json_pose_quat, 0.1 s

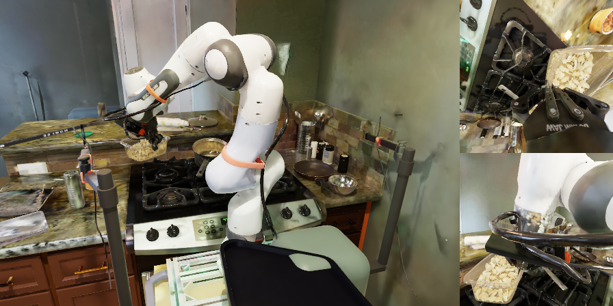R 428 260 221, 31 -14 -94, 80 57 18, 3. Camera -775 261 653, 90 -24 -37, -26 -97 0
{"arm": {"position": [0.428, 0.260, 0.221], "rotation": [0.172, 0.461, 0.870, 0.011], "gripper": 0.003}}

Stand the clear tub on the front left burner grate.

{"arm": {"position": [0.371, 0.238, 0.210], "rotation": [0.181, 0.534, 0.826, -0.005], "gripper": 0.000}}
